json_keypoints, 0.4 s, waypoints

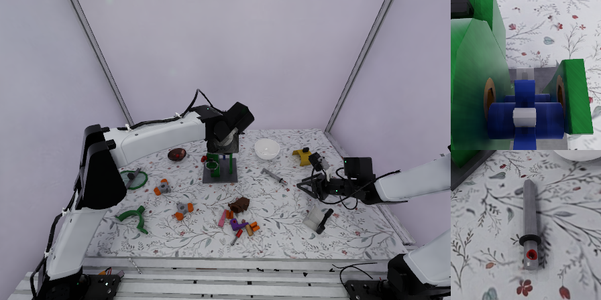R 329 -278 59, 51 68 -53, 66 -70 -27, 44. L 404 26 182, 64 2 -77, 1 -100 -2, 10. Camera -74 2 598, 74 3 -67, 2 -100 -2
{"right": {"points": [267.8, -358.7, 123.2, 308.0, -255.1, 67.8, 349.9, -300.0, 50.9]}, "left": {"points": [327.6, 23.1, 274.0, 404.4, 10.8, 181.4, 404.2, 40.5, 182.0]}}

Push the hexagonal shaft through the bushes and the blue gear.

{"right": {"points": [267.8, -358.7, 123.2, 307.7, -254.7, 68.0, 350.3, -300.3, 50.9]}, "left": {"points": [332.1, 20.0, 288.5, 416.1, 12.8, 202.5, 415.3, 32.8, 202.4]}}
